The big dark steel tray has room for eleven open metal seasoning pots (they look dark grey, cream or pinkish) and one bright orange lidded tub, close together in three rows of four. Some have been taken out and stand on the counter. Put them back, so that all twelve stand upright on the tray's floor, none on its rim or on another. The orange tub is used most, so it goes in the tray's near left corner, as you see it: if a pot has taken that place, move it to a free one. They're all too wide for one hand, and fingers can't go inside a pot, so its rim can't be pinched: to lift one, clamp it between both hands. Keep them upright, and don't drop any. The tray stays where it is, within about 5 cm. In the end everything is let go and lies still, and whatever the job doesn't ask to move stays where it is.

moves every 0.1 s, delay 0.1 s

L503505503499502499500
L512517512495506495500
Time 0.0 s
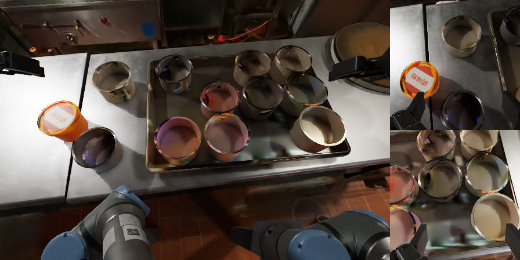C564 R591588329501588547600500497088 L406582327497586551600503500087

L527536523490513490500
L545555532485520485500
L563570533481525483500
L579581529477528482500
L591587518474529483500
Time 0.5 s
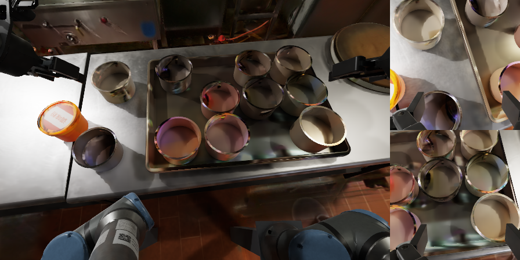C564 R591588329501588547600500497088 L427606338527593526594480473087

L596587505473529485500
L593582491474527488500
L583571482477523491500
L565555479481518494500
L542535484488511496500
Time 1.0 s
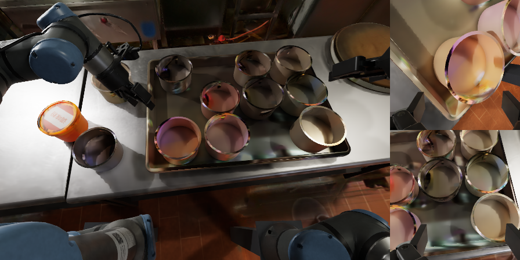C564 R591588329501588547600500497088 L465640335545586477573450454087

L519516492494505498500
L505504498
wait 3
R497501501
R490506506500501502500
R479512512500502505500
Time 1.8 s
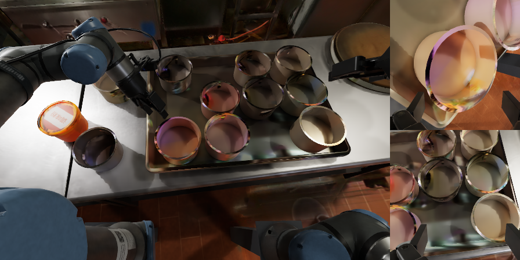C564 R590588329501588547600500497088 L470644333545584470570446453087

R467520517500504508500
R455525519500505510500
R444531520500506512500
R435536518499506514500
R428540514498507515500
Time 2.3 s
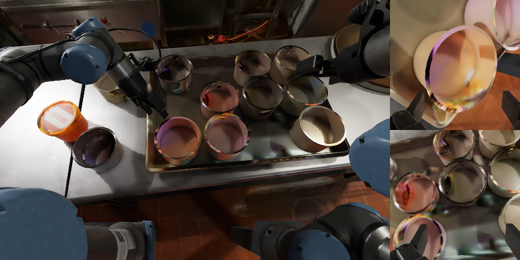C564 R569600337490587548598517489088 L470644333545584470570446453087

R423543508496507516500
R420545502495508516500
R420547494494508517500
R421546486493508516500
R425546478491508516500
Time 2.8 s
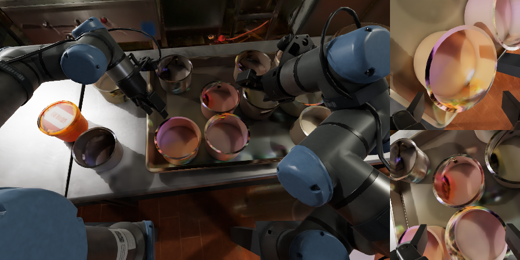C564 R534620337474586544589539476088 L470644333545584470570446453087

R429544473490507515500
R437541468490507514500
R444537466490506512500
R453533466491506510500
R461529469491505509500
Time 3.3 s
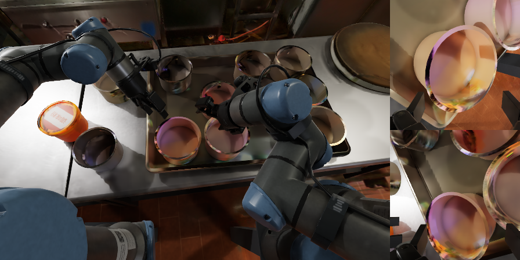C564 R506637324460585534576552460088 L470644333545584470570446453087

R470523472493504507500
R479517479494503505500
R488510486496501503500
R495505495
R498502498
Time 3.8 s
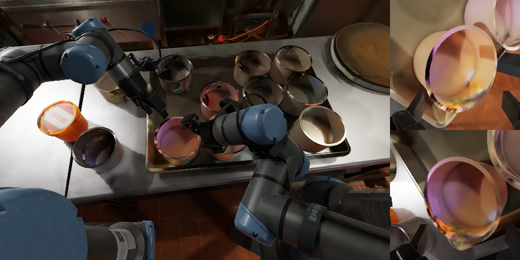C564 R497644315454584528570554453088 L470644333545584470570446453087

hold
hold
hold
R501506500500501500474 L500506500500500500474
R501512500500501500474 L500512500500500500474
R501517500500500500475 L501517500500500500474
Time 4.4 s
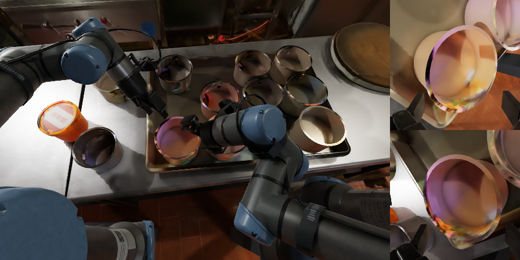C564 R498646315454584529569554452072 L470646334545584470570446453072

R500517500500500499490 L501517500500500500489
R501517499 L501517500
R501517499 L500517499
R501517499 L500517499
R500512500 L500512499
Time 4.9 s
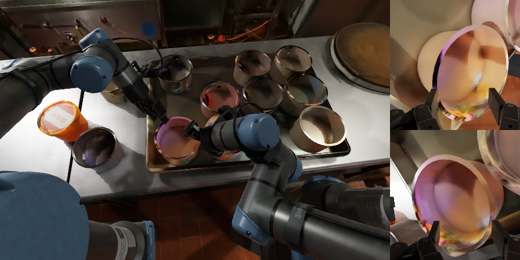C564 R498653315455585529570553452062 L470653333545584470570446453061

R500511500 L500512500
R500511500 L500511500
R501513500 L500514500
R500512500 L500512500
R500510500 L500511499
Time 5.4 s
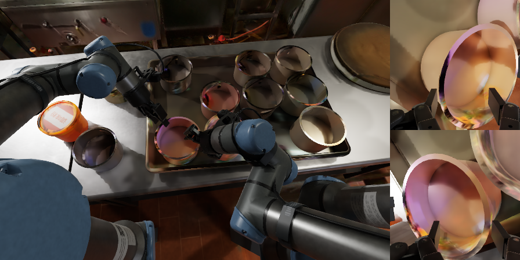C564 R498658315455585529570553452062 L470658334545584470570446453061

R500508500 L500508499
R500507501 L501508499
R499507501 L502507499
R499508501 L502508499
R499507501 L502506498
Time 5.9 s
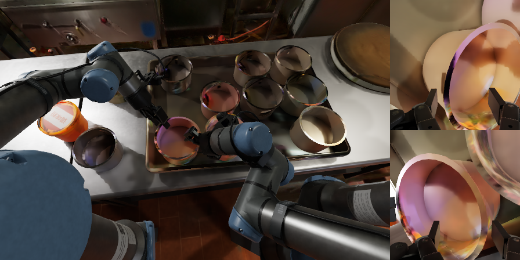C564 R497662315455585529570553452062 L471662333545584470570446453061

R499506501 L501506499
R498505501 L502505498
R499503500 L501504499
R499503501 L502504498
R499502501 L502503499
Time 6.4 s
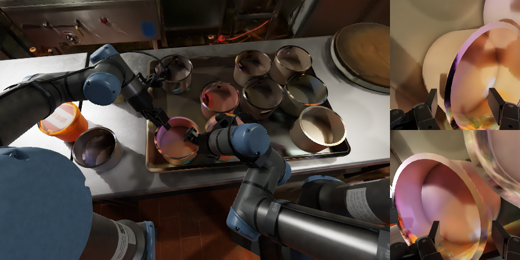C564 R497664316455585529570553452062 L471663333545584470570446453061

R498503501 L502504498
R498502501 L502503499
R497502501 L502503498
R498501501 L502502499
R497500502 L501501498
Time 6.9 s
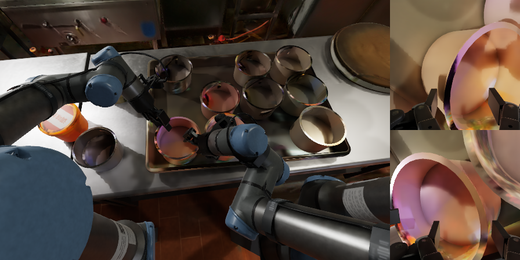C564 R496665316455585529570553452062 L472665332545584470570446453061

R497499502 L502501499
R497499502 L502501498
R498499502 L503500498
R497499502 L502500498
R497499502 L502500498
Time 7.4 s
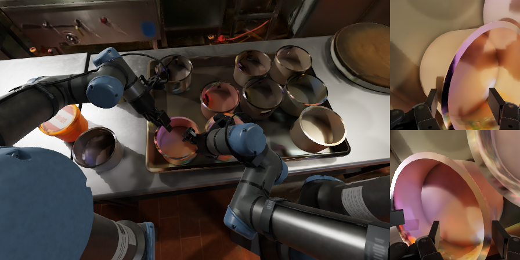C564 R496665317455585529570553452062 L473665332545584470570446453061

R497499502 L502500498
R497499501 L503500498
R497499501 L503499498
R498499501
hold
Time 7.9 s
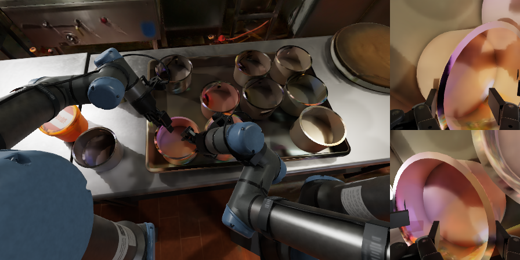C564 R495665317455585529570553452062 L474665331545584470570446453061

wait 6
R499499501
R498498501 L501499499
R498498501 L501498499
R498497501 L501498499
R498496502 L502498499
R498495502 L502498498
R497495502 L502498498
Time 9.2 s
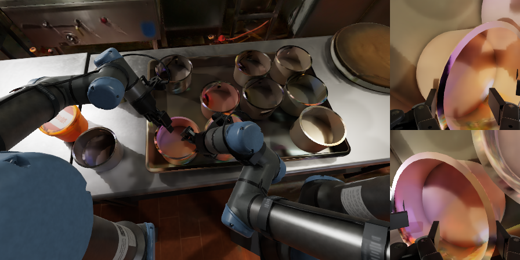C564 R495665317456585528570552452062 L474665331545584470570446453061

R497494501 L502498498
R497491501 L502495498
R497488501 L502492498
R496480502 L502483499
R496475501 L502478499
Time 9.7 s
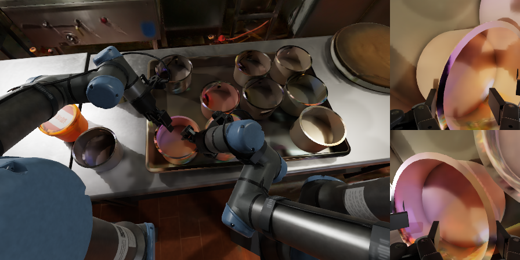C564 R495663317456585528570552452062 L474662331545584470570446453062

R497464501 L502467499
R497458501 L502461498
R497452502 L502456498
R497452501 L502456498
R498452501 L502457498
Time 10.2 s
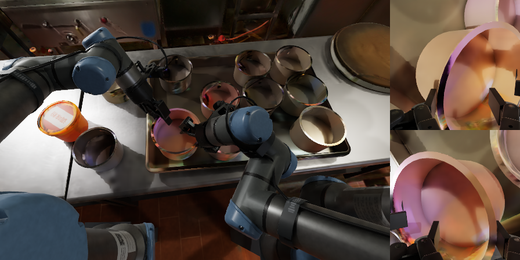C564 R495646317456585528571552452063 L474646331545585471570447453062

R498452501 L502456498
R497460501 L502464498
R497467501 L502471498
R498481501 L502485498
R498488501 L502492498
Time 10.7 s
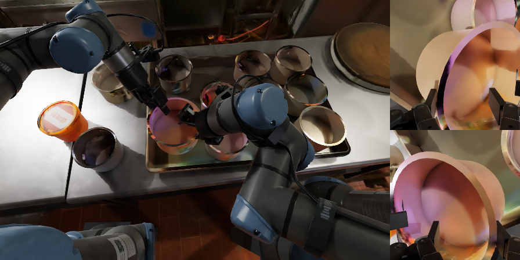C564 R495631317456585528570552452063 L474631331545585471570447453062

R498495501 L502499498
R498496501 L502499498
R498496501 L502499498
R498496501 L502499498
R497496501 L502499498
R497496501 L502499498
R503496502 L508499499
R509495502 L514499499
R515496502 L519499500
R515496502 L520499500500501500500
R515497502 L520499500
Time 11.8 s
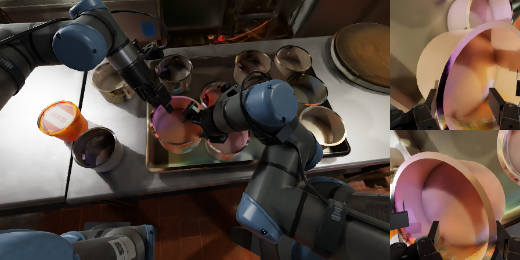C564 R499631318456585529570552452063 L478631332544585471570447453062

R515496502501501501500 L520499500
R515496501 L519500499
R512496501 L517499500
R512497502 L517499500499501499500
R513497502 L518499500
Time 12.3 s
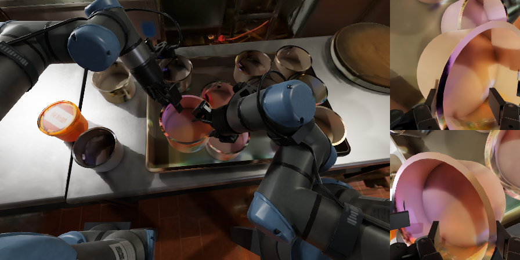C564 R506631318456585529570553451063 L485631332543585470570447452062

R515497502 L520500500
R515497501501501501500 L520500500
R515497501 L520499500
R515497501 L520499500500501499500
R515497502 L520499500
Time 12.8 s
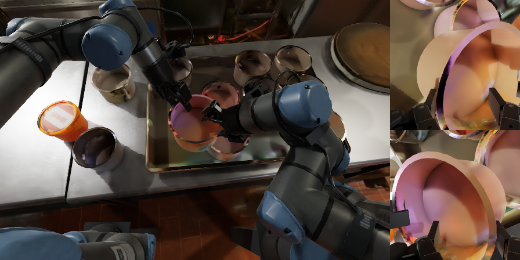C564 R513631319456585530569553451063 L492631333543585470570447452062

R513497502 L517500500
R513497502 L517499500
R513497501500501501500 L518499499
R515498501 L520499500499501499500
R515498501 L520499500
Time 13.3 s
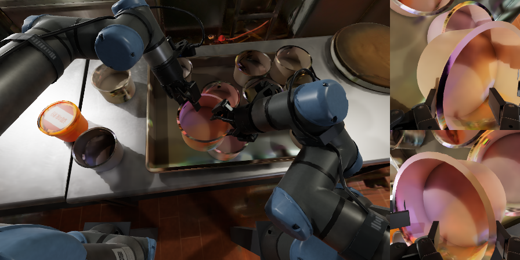C564 R520631319456585530568553450063 L499631334543585470569447451062

R515497502 L520499500
R515497502 L519499499
R515497502 L520500500500501499500
R512498501501501501500 L517500500
R512498501 L518500500
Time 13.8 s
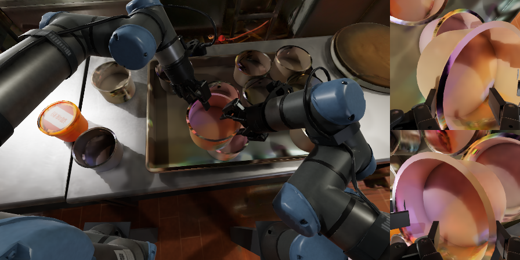C564 R527631320457585530568553450063 L507631335543585469568447450062

R513498501 L518499499
R515497502 L520499500500501500500
R515497502 L520499499
R515497502500501501500 L520499500
R515497502 L519499499
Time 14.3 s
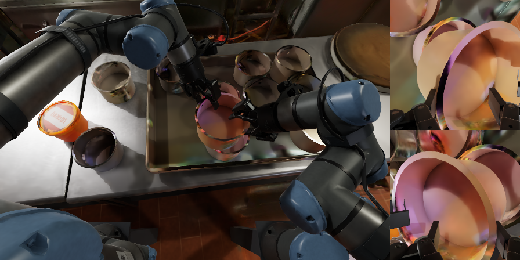C564 R534631320457585531567553449063 L514631335542585469568447449062

R514497501 L520499500499501499500
R512498501 L517499499
R512498501 L518500500
R513498501 L518500499
R515498501501501500500 L520499500
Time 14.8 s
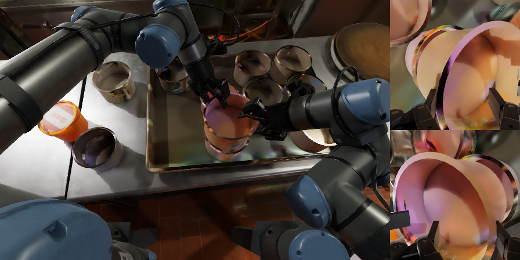C564 R541631321457585531567553448063 L521631336542585468568447449062

R515497501 L520499499500501499500
R515497502 L520499499
R515498502 L520500500
R514497502 L519499500
R512497502 L517499500499501499500
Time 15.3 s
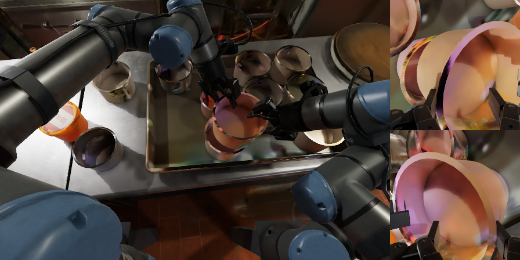C564 R548631321458585532567553448063 L528631337542585468567447448062

R512497502 L517499500
R513498502501501501500 L518500500
R515498502 L519500499
R515498502 L520499499500501500500
R514497502 L520499500
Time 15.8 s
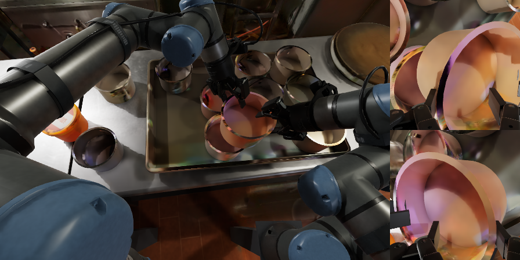C564 R555632322458584533566554447063 L535631337542584467567446448062

R514497502 L520500500
R514497503 L519500500
R512497502500501501500 L517499499
R512498502 L517499499500501499500
R512498502 L517500499
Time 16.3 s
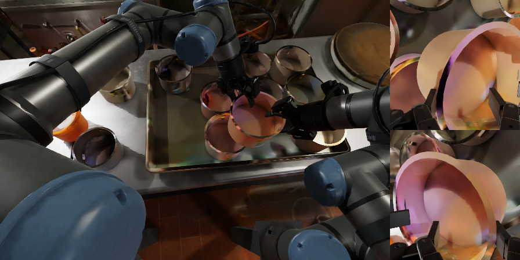C564 R561632322458585533565553446063 L542632338541585467567447448062

R515498503 L520500500
R515497503 L520500500
R515497502 L520500500499501499500
R514497502501501500500 L519500499
R514498502 L519499499
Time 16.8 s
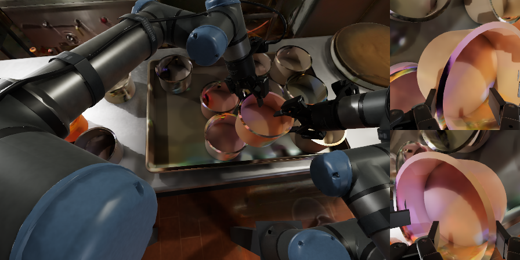C564 R569632323458585533565553445063 L550632339541584466566446447062

R512498503 L517499499
R513498503 L518499499500501499500
R513498502 L518500499
R514498502 L520500499
R514498502 L520500500500501500500
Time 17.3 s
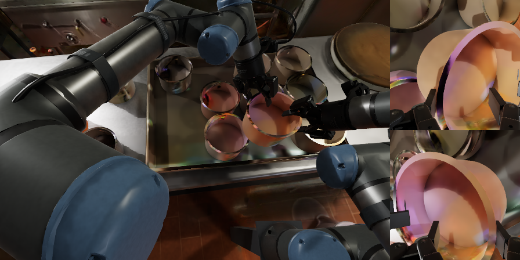C564 R576633323459585534564553445063 L556632339541584466565446446062

R514498503501501501500 L520500500
R514498503 L519500499
R514498503 L519501498
R512497503 L517500499499501499500
R510503502 L515505499
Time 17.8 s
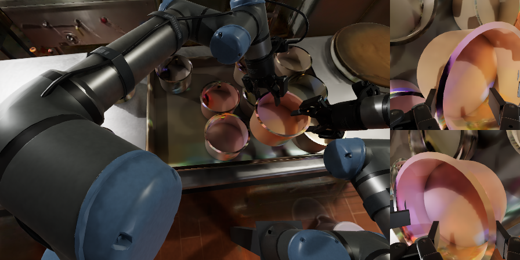C564 R583633324459584534564554444063 L563633340540585466565447446062

R507507502 L512509498
R507512502 L511513498
R506512502 L511514497
R505512502 L511513497
R503513501 L508514497
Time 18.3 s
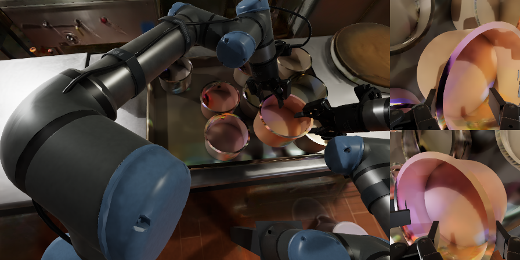C564 R586638324459584534564554444063 L567638341540585465565447446062

R500513501 L505515497
R498515501 L503516497
R498514501 L503516497
R498515501 L503516497
R498514501 L503517497
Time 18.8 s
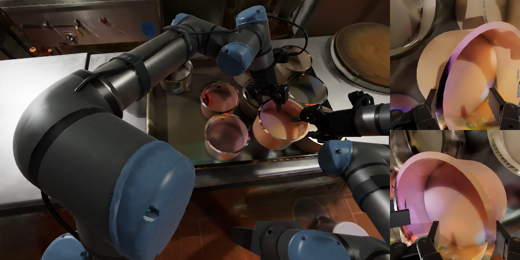C564 R587645324459584535564554445063 L568645341540584465565447446062

R498515501 L503517497
R498514501 L503516497
R498509501 L503510497
R498509501 L503510497
R498509501 L503511497
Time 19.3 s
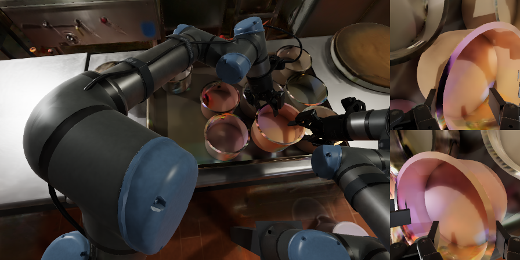C564 R587651324459584535564554445063 L568651341540584465565446446062

R498513501 L502514497
R498511502 L502512497
R498510502 L502511497
R498508502 L503510497
R498507501 L503509497
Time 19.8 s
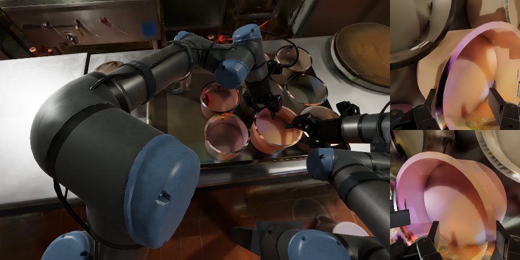C564 R587657324459584534564554444063 L568657341540584465565447445062

R498506501 L503508497
R498505501 L503508497
R498505501 L503507497
R498504502 L502506497
R498504502 L502505497
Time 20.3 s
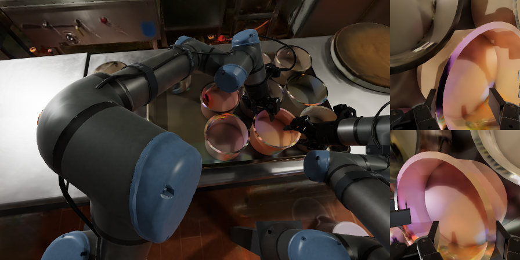C564 R587660324459584534564554445063 L568660341540584465565446446062

R498503502 L502504497
R498502501 L503504497
R498501501 L503504497
R498501501 L503504497
R498501502 L502503497
